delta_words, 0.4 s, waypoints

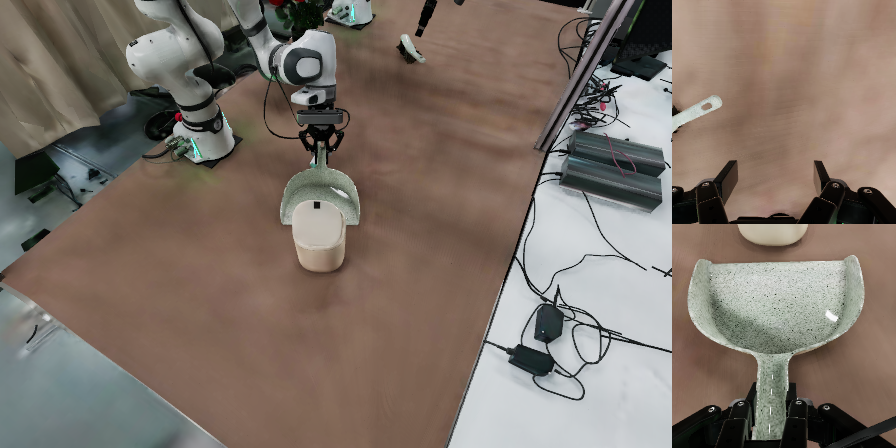R -54 785 827, -2 91 -42, -100 -2 -1, 28. L 278 606 1261, -22 98 0, -30 -7 -95, 74. Camera 851, -1 80 59, 100 1 0

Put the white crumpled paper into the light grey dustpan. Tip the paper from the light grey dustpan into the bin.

R right 4 down 3 away 5 tipright 1 close 28 L right 0 tipaway 0 open 1
